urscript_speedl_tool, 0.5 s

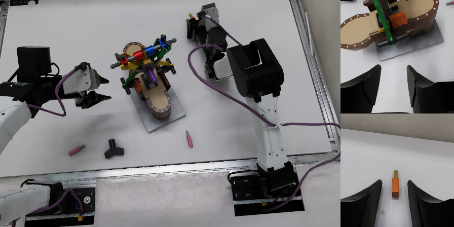R 79 779 647, -31 -2 95, 95 1 31, 43. L -189 657 307, 85 45 27, 20 21 -96, 44. Camera 804, -1 94 33, 100 1 0

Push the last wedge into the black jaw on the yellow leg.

speedl(in_tool([0.000, 0.000, 0.000, 0.00, 0.00, 0.00]), a=5) # right
rq_move(126) # right
speedl(in_tool([0.000, 0.000, 0.000, 0.00, 0.00, 0.00]), a=5) # left
rq_move(125) # left
